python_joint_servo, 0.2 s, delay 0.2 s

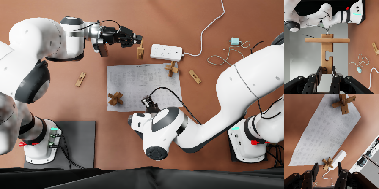R joints 31 17 68 -130 -65 105 11, 117 -31 197, 71 -2 -70, 58 59 57, 48. L joints 87 -23 -116 -134 -119 85 -130, 374 28 312, -17 -99 0, 1 0 -100, 27. Camera -165 29 1102, 33 -1 -94, -1 -100 1
right.servo_j([0.536, 0.303, 1.178, -2.261, -1.135, 1.830, 0.190])
right.gripper.move(0.048)
left.servo_j([1.517, -0.395, -2.017, -2.344, -2.077, 1.480, -2.269])
left.gripper.move(0.027)

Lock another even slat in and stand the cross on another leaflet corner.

right.servo_j([0.333, -0.181, 1.273, -2.509, -0.609, 2.354, 0.184])
left.gripper.move(0.000)
